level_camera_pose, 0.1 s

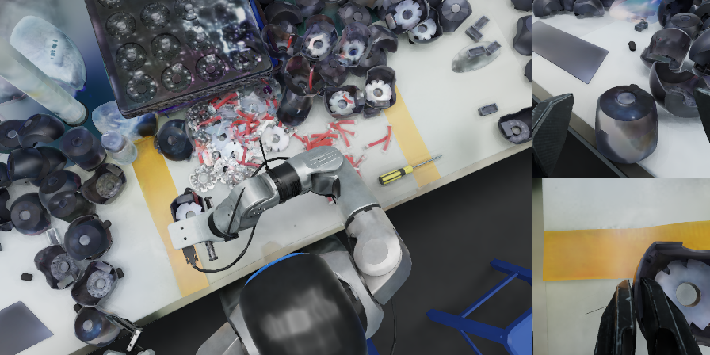R -147 883 32, -58 79 -21, -33 1 95, 6. L -317 863 -162, -87 25 43, 44 0 90, 81. Camera 958, 0 99 17, 100 0 0
R463721258442579479467501595006 L421716209413525543544500590081

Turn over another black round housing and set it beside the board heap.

R466719260440577480472503596000 L420718210413531539540500591082
